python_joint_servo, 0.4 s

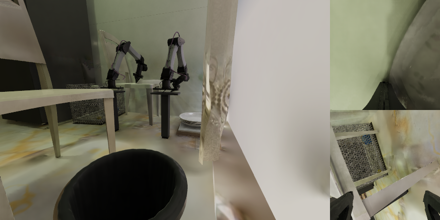R joints -16 112 47 -25 -55 5, 306 -191 375, 23 79 -57, -22 -52 -82, 79. L joints -13 118 90 -68 -15 -21, 365 211 429, -5 27 -96, 12 -95 -27, 0. Camera -973 -550 456, 93 30 -23, 30 -95 0
right.servo_j([-0.279, 1.950, 0.824, -0.433, -0.966, 0.083])
right.gripper.move(0.079)
left.servo_j([-0.229, 2.065, 1.577, -1.192, -0.254, -0.367])
left.gripper.move(0.000)

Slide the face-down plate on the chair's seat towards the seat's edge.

right.servo_j([-0.243, 1.859, 0.888, -0.484, -1.128, 0.135])
right.gripper.move(0.080)
